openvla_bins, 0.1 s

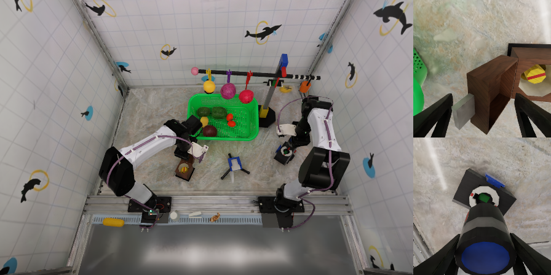R 404 20 893, 5 50 86, 16 -86 49, 46. L -86 70 925, 8 39 92, -39 86 -33, 62. Camera 945, -4 -50 -87

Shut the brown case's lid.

128 128 128 128 128 128 0 128 128 128 128 128 128 166
